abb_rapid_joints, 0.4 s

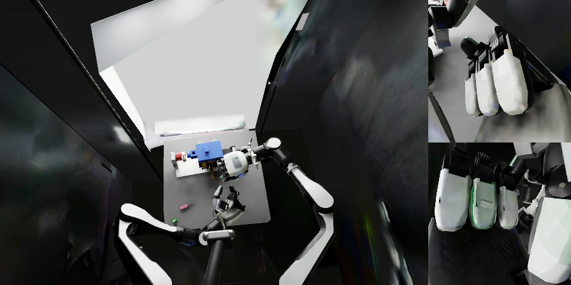R joints -16 -76 100 -86 83 5, 400 -43 136, -67 16 -72, 12 -94 -33, 16, tips 47 89 68, 52 50 74, 23 78 2, 36 76 -13, 48 75 -28. L joints 43 -89 35 127 49 73, 357 -34 127, 94 18 -29, 8 -94 -33, 32, tips 30 -105 65, 35 -51 71, 9 -85 -1, 27 -83 -16, 40 -82 -29. Camera 74 8 1189, 43 0 -90, -4 -100 -2
T_ROB_R: MoveAbsJ [-16.4,-75.5,100.2,-86.5,83.2,4.8], vmax, fine, tool0;
T_ROB_R: g_MoveTo 16.1;
T_ROB_R: Set_thumb [47.3,88.8,67.8];
T_ROB_R: Set_index [52.3,49.7,74.2];
T_ROB_R: Set_middle [22.7,77.7,1.7];
T_ROB_R: Set_ring [36.1,75.7,-13.4];
T_ROB_R: Set_little [48.4,74.8,-28.5];
T_ROB_L: MoveAbsJ [43.2,-89.0,35.5,126.9,49.2,73.1], vmax, fine, tool0;
T_ROB_L: g_MoveTo 31.7;
T_ROB_L: Set_thumb [29.6,-104.8,65.4];
T_ROB_L: Set_index [34.6,-51.0,70.8];
T_ROB_L: Set_middle [9.4,-85.1,-1.2];
T_ROB_L: Set_ring [26.6,-82.7,-16.3];
T_ROB_L: Set_little [39.6,-81.6,-28.6];

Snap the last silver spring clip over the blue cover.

T_ROB_R: g_MoveTo 0.0;
T_ROB_R: Set_thumb [47.3,88.9,67.8];
T_ROB_R: Set_little [48.4,74.8,-28.4];
T_ROB_L: MoveAbsJ [43.4,-77.6,27.4,127.3,49.1,73.1], vmax, fine, tool0;
T_ROB_L: g_MoveTo 38.3;
T_ROB_L: Set_thumb [29.6,-104.6,65.4];
T_ROB_L: Set_index [34.5,-51.7,70.6];
